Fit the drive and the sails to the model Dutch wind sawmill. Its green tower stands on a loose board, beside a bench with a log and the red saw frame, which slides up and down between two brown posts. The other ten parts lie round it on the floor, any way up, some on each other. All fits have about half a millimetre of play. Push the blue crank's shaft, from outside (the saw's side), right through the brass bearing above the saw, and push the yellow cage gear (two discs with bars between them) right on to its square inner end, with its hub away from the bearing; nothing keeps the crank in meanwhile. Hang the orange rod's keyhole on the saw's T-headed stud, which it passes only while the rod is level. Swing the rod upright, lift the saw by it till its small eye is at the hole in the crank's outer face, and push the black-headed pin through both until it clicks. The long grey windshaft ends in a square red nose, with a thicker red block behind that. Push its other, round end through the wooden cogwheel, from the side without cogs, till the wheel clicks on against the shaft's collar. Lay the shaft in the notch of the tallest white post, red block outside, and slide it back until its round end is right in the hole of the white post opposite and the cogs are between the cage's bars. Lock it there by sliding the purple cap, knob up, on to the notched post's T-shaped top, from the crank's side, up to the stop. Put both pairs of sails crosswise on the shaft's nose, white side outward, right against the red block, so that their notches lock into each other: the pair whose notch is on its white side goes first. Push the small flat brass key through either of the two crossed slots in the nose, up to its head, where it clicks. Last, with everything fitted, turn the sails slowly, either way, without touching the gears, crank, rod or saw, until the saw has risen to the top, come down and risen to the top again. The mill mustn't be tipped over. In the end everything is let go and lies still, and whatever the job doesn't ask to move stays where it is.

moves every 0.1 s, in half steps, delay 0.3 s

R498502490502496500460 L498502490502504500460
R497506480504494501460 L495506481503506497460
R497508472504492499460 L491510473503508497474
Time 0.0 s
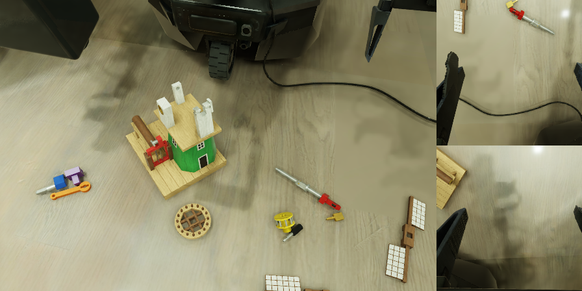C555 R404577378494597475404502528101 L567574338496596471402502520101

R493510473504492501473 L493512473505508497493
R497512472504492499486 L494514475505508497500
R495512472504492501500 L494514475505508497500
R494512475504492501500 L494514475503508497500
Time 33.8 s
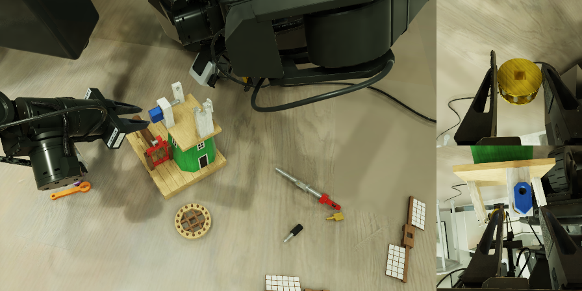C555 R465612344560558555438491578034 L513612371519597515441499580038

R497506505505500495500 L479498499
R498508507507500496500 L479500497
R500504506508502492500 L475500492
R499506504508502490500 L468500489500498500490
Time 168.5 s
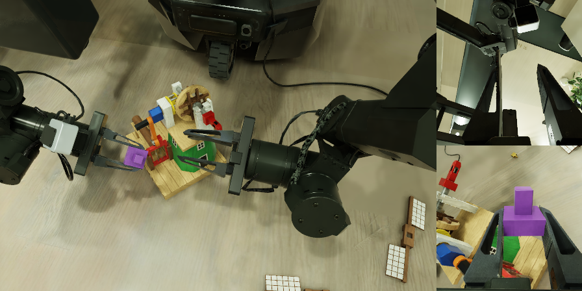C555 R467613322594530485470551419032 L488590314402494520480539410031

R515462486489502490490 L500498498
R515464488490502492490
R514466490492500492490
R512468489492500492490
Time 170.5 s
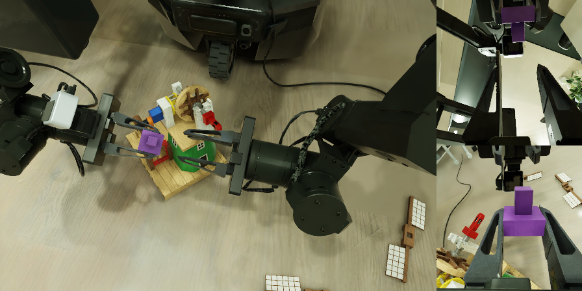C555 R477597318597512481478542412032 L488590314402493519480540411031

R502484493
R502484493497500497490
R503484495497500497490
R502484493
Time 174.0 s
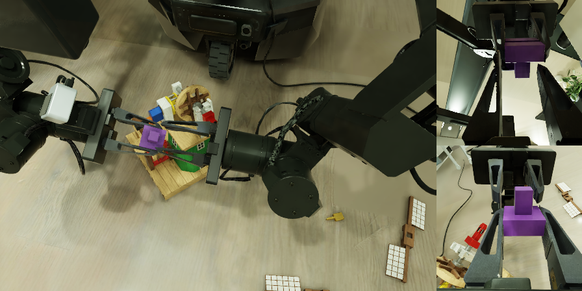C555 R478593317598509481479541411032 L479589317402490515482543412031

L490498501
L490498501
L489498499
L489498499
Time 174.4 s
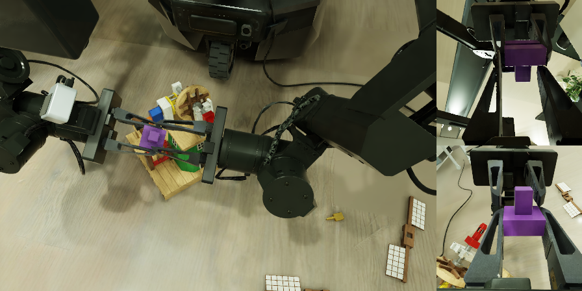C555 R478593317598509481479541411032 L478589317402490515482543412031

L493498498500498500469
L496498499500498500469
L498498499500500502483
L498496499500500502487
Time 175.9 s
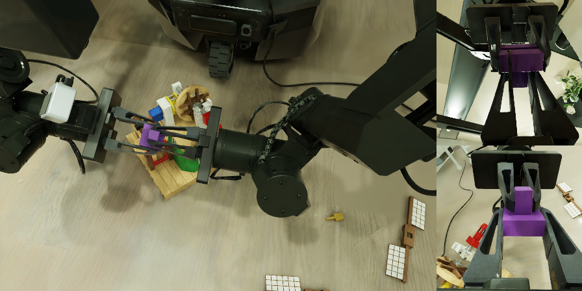C555 R478593317598508480479540411043 L476588317402489515482544412013

L501506498
L501504498
R495500503
R489498507
R483498506
R481498507
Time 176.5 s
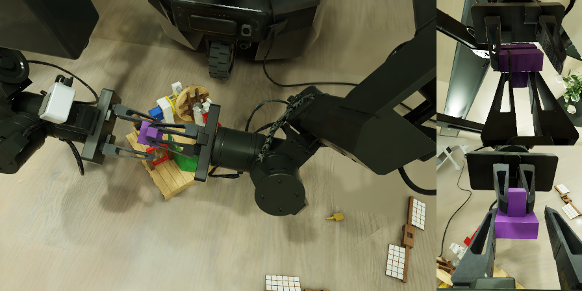C555 R478592317598508480479540411044 L476588317402489515482544412013

R481496505
R481496505
R483496504
R486496503
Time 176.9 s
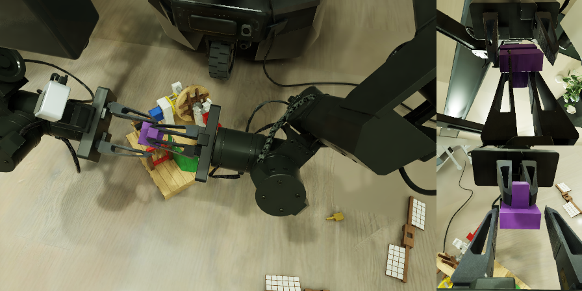C555 R476593318598508481479540411044 L476589317402489515482544412013

R488496503
R488496503
R486498501
R488496503
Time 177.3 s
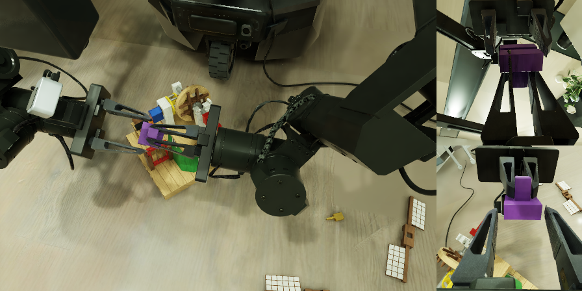C555 R473592319598508481479540411044 L476589317402489515482544412013

R488498503
R490496502
R490498502
R490496502
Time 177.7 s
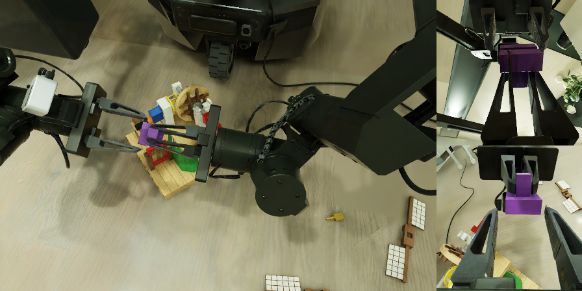C555 R472592320598508481479540411044 L476589317402489515482544412013

R488496503
R488496501
R492498500
R492498500
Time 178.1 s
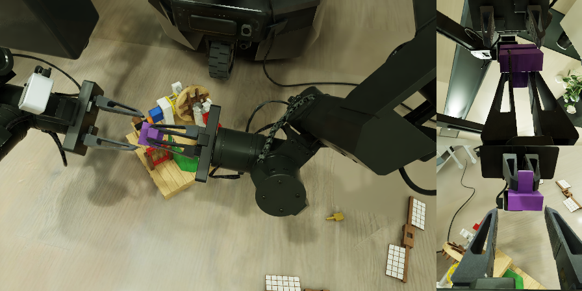C555 R471592320598508481479541411044 L476589317402489515482544412013

R490498502
R490496502
R490496502
R492496502
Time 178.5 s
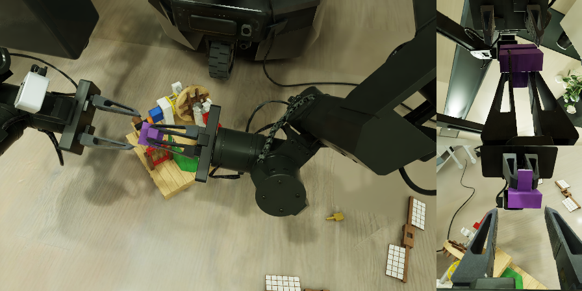C555 R469592321598508481479540411044 L476589317402489515482544412013

R494498501
hold
hold
hold
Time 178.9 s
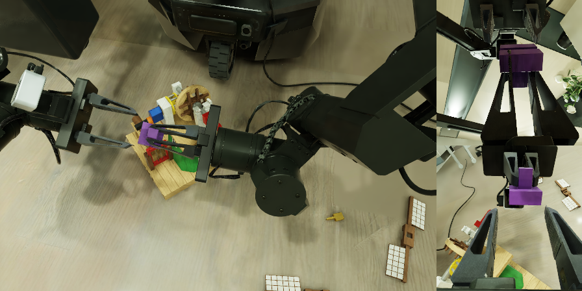C555 R468591321598508481479540411044 L476589317402489515482544412013

hold
hold
hold
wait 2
L502500500
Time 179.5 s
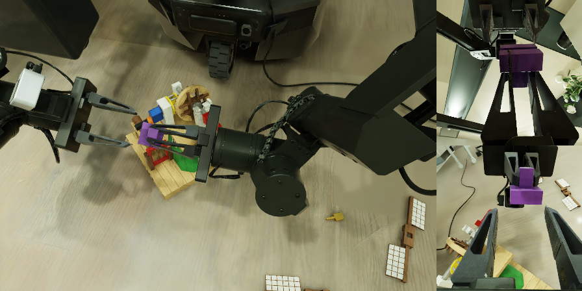C555 R468591321598508481479540411044 L476589317402489515482543412013

L503502497
L506506492
L510506489
L510508489500502498490
L510510489498504499490
L507508496494510500490
L505508503489512497490
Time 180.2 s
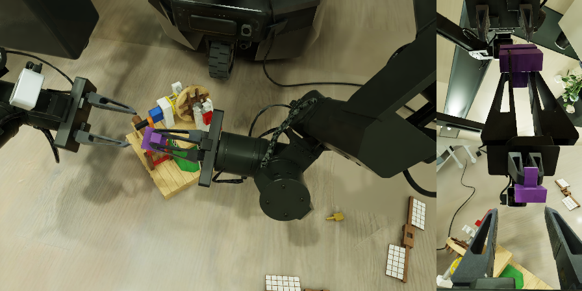C555 R468591321598508481479540411044 L478590316402490515482544412013

L501506512487516497490
L500506516486518495490
L499508519486522495490
L497506519484522494490
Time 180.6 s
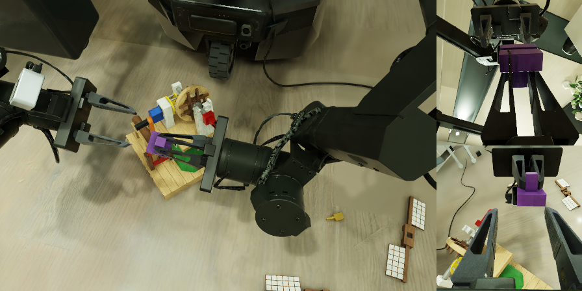C555 R468591321598508481479540411044 L479593317404494526474535410013

L495508520484524494490
L496504524483526496490
L495502514491516496490
L494502518491518496490
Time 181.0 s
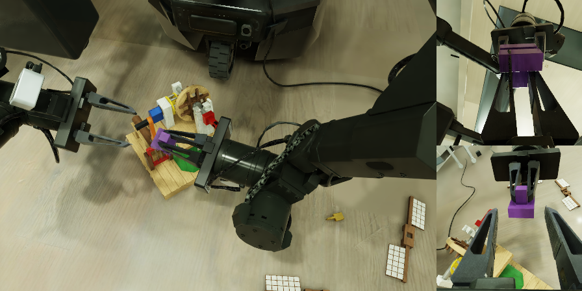C555 R468591321598508481479540411044 L479595321408502539462526411013

L495508528483524496490
L495504520489518497490
L495504520489518497490
L496508526483524496490
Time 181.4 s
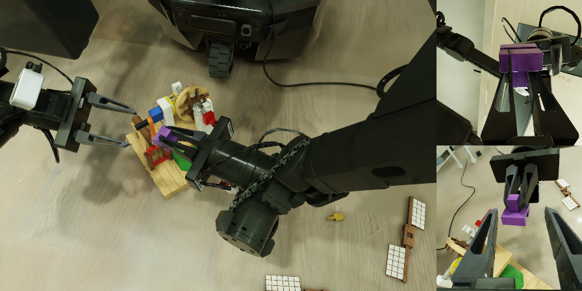C555 R468591321598508481479540411044 L479598325416512553450517415013

L495502522489518499490
L495502522489518497490
L496508526482524494490
L493500522489518499490
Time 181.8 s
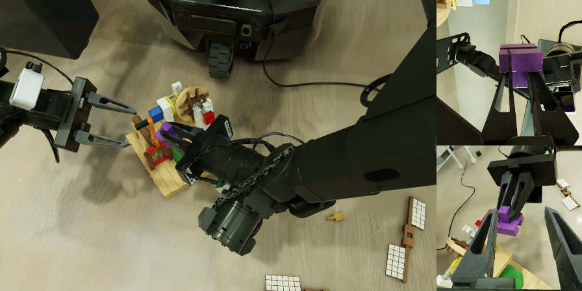C555 R468591321598508481479540411044 L479599329423519561440511420013

L493500520489518499490
L498508525484522496490
L495502522489518499490
L495502522491516498490
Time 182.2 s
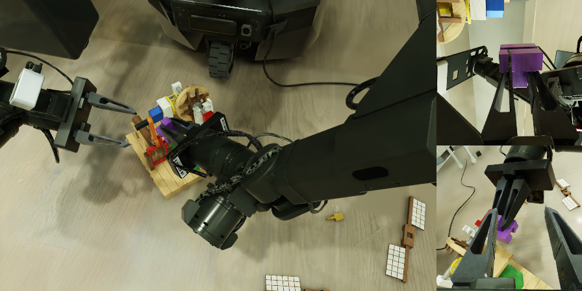C555 R468591321598508481479540411044 L479602333434531569429505430013

L497504521491514498490
L495502522491514498490
L498500517496510499490
L498496515499506502490
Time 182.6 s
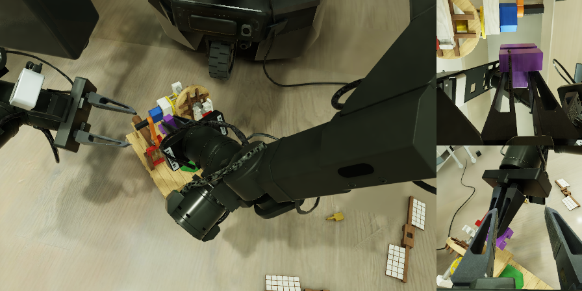C555 R468591321598508481479540411044 L479603336442538572423502437013

L500500516
L501500518498504500490
L501500518
L500498516
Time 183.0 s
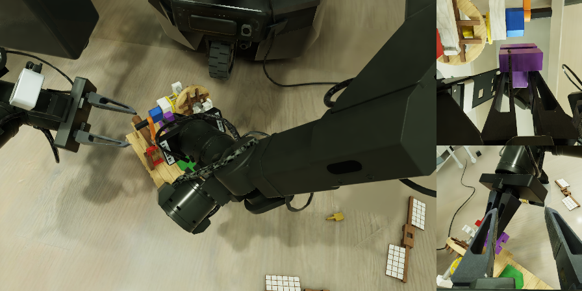C555 R468591321598508481479540411044 L478604338445540573420500439013

L502498516
L504500516
L503498514
L501498510
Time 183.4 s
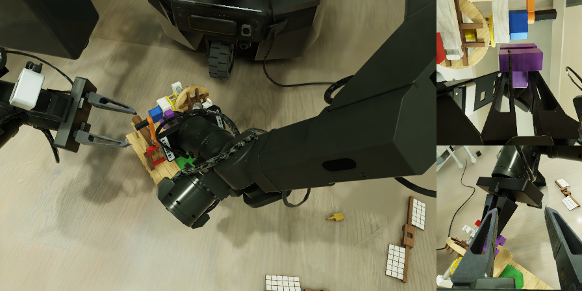C555 R468591321598508481479540411044 L479605340446541573420500440013

L502498510
L504498509
L505498511
L505498511
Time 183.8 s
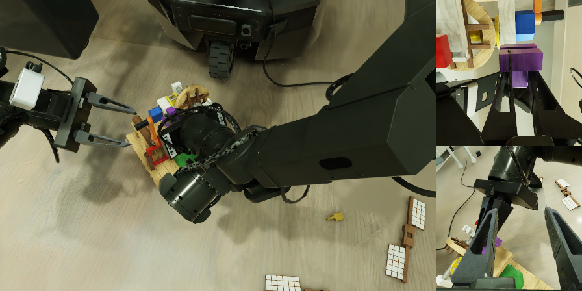C555 R468591321598508481479540411044 L479605341446541573420500440013

L504496507
L505496505
L505496505
L506496507
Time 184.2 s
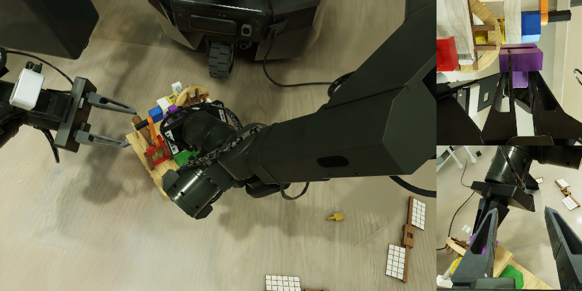C555 R468591321598508481479540411044 L480605343446541574419500441013

L506498507
L505498505
hold
hold
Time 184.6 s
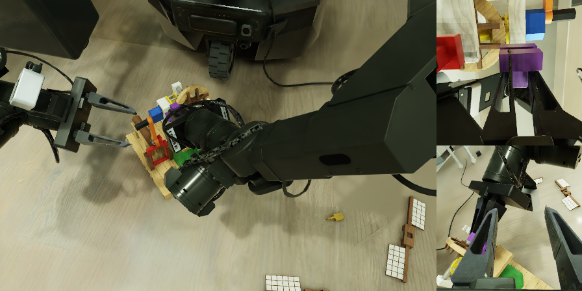C555 R468591321598508481479540411044 L481605344446541574419500441013

hold
hold
hold
L504498501498502500490
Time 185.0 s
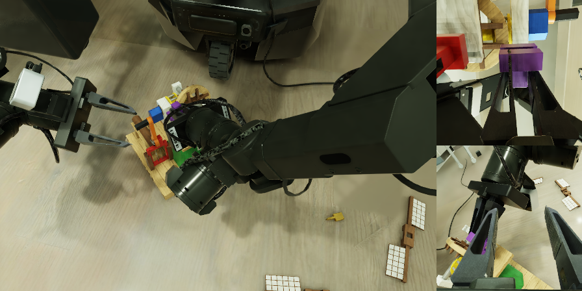C555 R468591321598508481479540411044 L481605344446541574419500441013

L507500502
L507500504
L507500504
L507500502
L506502500498500499490
L507502502
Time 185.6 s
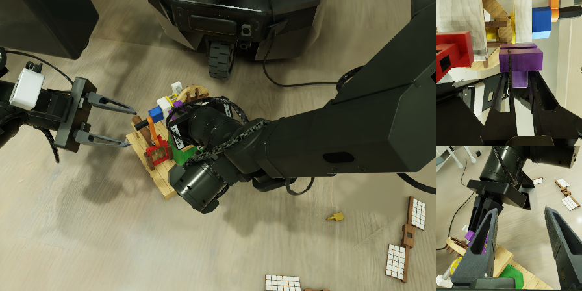C555 R468591321598508481479540411044 L482605345447541574419499442013

L505500503
hold
hold
hold
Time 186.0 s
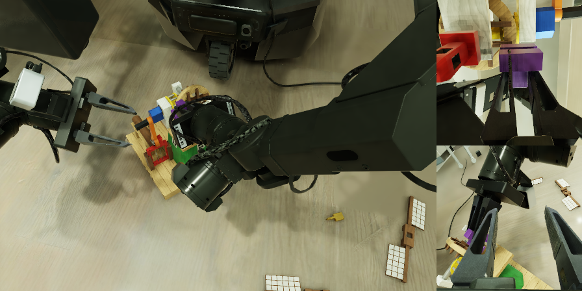C555 R468591321598508481479540411044 L483605345447542574419499442013

L502502500
hold
hold
L502500500
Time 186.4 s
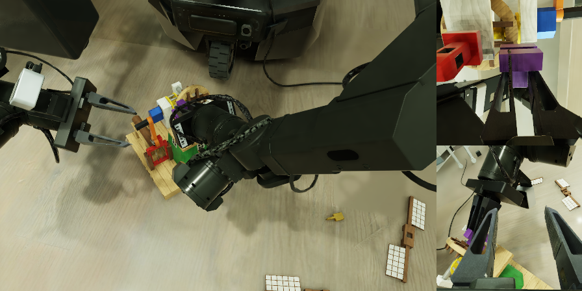C555 R468591321598508481479540411044 L484605345447542573419499442013

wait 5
L502500501
hold
L502500501
L502500501
L505498505
L505498503
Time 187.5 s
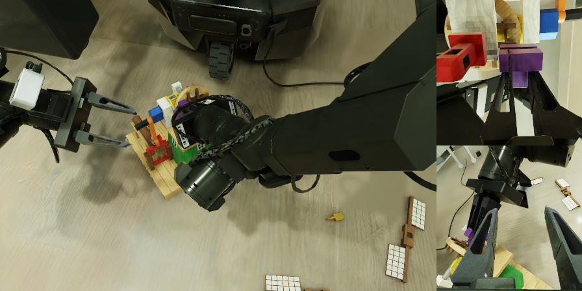C555 R468591321598508481479540411044 L484605345447542574419499442013

L504498501
hold
L500502502
L500502506
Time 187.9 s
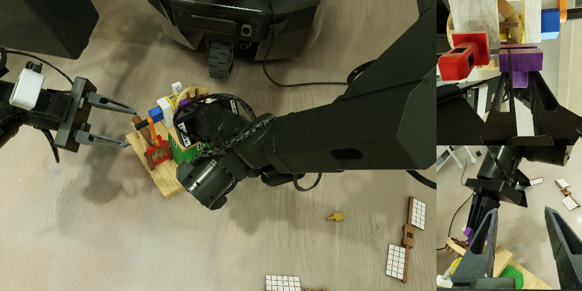C555 R468591321598508481479540411044 L485605346447542573419499442013

L501502504
L504500501502502500490
L502502501
L503504503
L500502502
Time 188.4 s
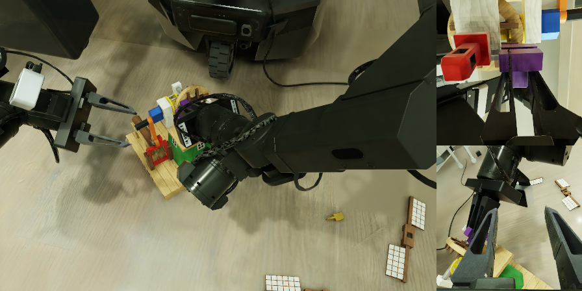C555 R468591321598508481479540411044 L485605346447543573419499442013

hold
hold
hold
L503502503
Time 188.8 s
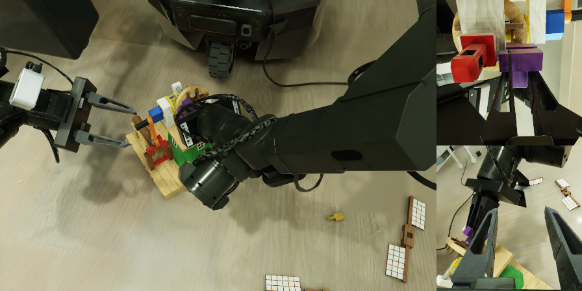C555 R468591321598508481479540411044 L486605346448542574418499442013

L505502505
L508500506
L505500503
L505500505500502500509
L505500505
L508498506
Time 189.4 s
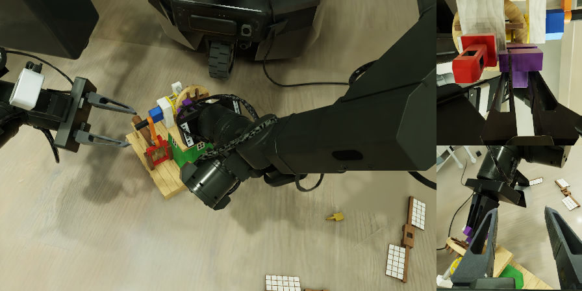C555 R468591321598508481479540411044 L486605346447542574418499442013

L508498506
L510498508
L508500506
L508500506
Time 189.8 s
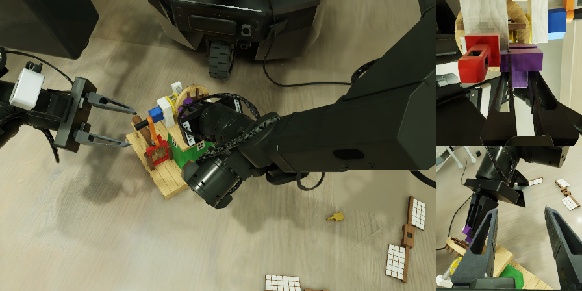C555 R468591321598508481479540411044 L487605347447542574418499442014

L508500506
L508500506
L508500506
L508500506
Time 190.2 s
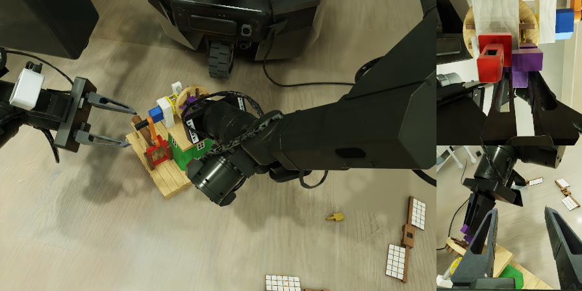C555 R468591321598508481479540411044 L488605348448542574418499443014

L508500506
L508500506
L510500506
L510500508
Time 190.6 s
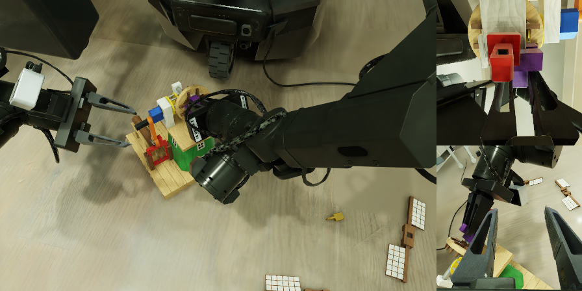C555 R468591321598508481479540411044 L489605348447542574418499443014

L511500510
L508498508
L510498508
L511500510
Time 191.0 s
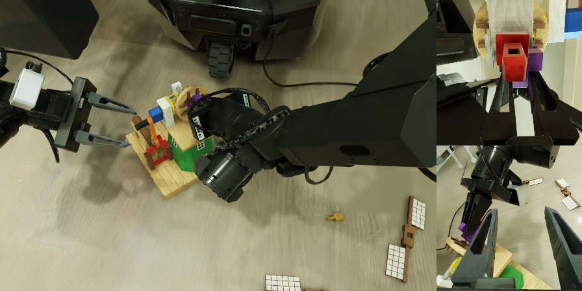C555 R468591321598508481479540411044 L490605349447542574418498442014

L513500509
L511498510
L511498510
L511498510
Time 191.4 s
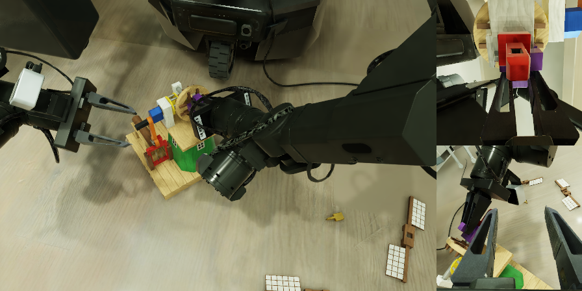C555 R468591321598508481479540411044 L490605349446542573419497441014

L511498510
L500500500500500500500
L500500500
hold
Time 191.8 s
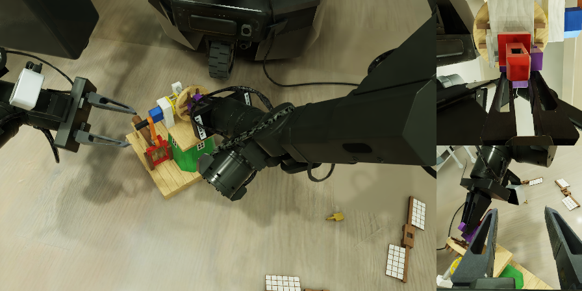C555 R468591321598508481479540411044 L491605349446542573419497441014

hold
L500500500502500500500
L500500502503500497500
L503500503
L500500500
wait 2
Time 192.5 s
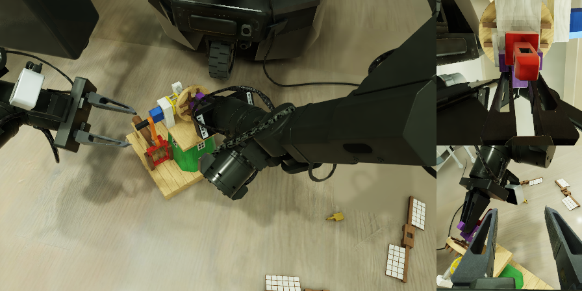C555 R468591321598508481479540411044 L492605350447542574418499442014

hold
L500500500500500500514
L500500500500500500512
L497500497500500500506
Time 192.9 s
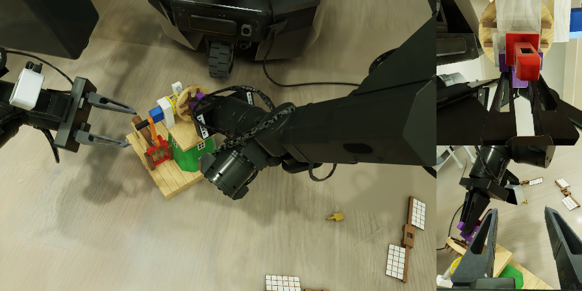C555 R468591321598508481479540411044 L492605350447542574419499442014

L495502495
L495502497
L497500497
hold
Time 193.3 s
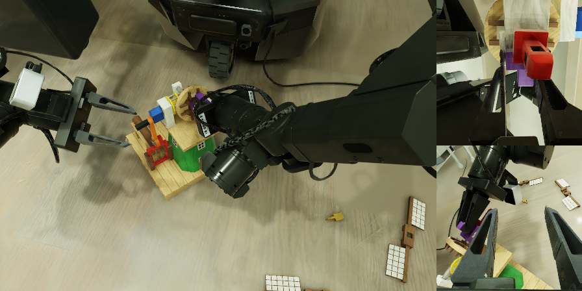C555 R468591321598508481479540411044 L492605351448541575418500443025

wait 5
L501496498
L503492495
L509480487
L514472480
L516474475498498499517
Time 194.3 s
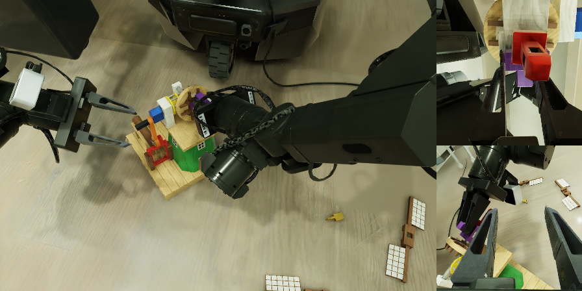C555 R468591321598508481479540411044 L493604350448541575418500443025

L516482475498496499517
L517488477498496499509
L516492483
L515500484499496496500
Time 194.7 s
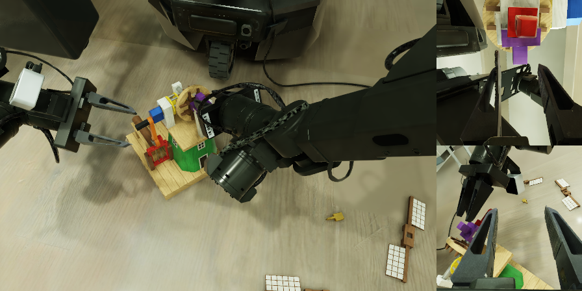C555 R468591321598508481479540411044 L495600345447543573419499441041

L515508480498494492500
L519512477496492493500
L519510477496492493500
L517510479496492493500
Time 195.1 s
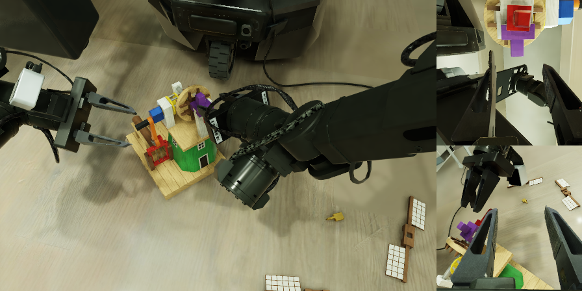C555 R468591321598508481479540411044 L497600342446545571420501439041

L514508482497494495500
L513508484497494497500
L513510484499494496500
L511512487499496494500
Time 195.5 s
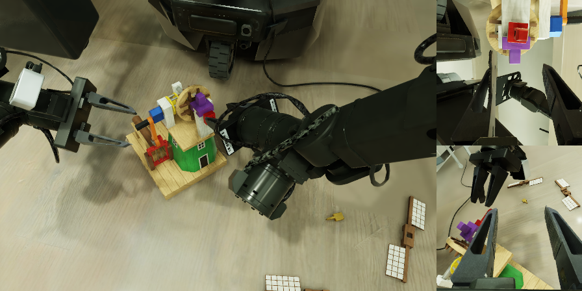C555 R468591321598508481479540411044 L501602338446550567423503436041

L509510487497496495500
L510508489
L509508487497496497500
L508508490
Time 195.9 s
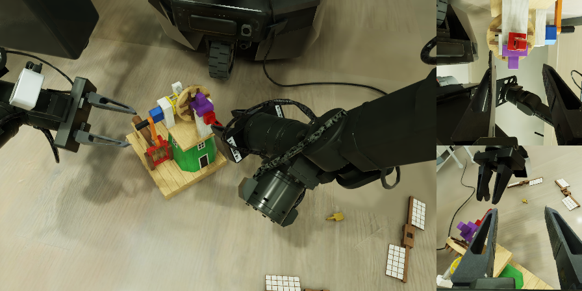C555 R468591321598508481479540411044 L503604336445552565426505433041

L506506490498496499500
L506506492
L506504492500496498500
L506504492
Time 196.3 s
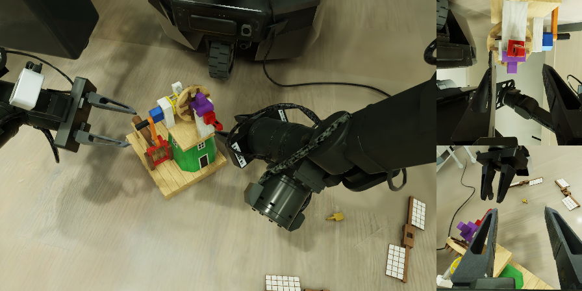C555 R468591321598508481479540411044 L504605334445554564427506432041

L504504493498496499500
L505504495
L504504493498498499500
L507504494
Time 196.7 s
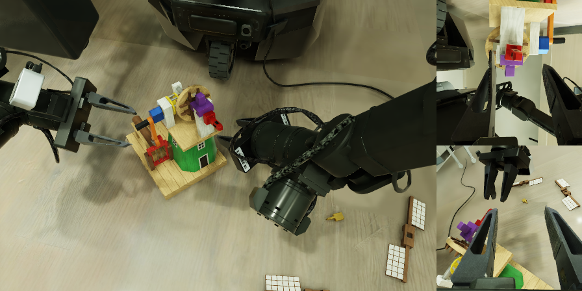C555 R468591321598508481479540411044 L505606332444555562429505430041

L507504494500498498500
L505504495
L505504495500498498500
L505504495500496498500
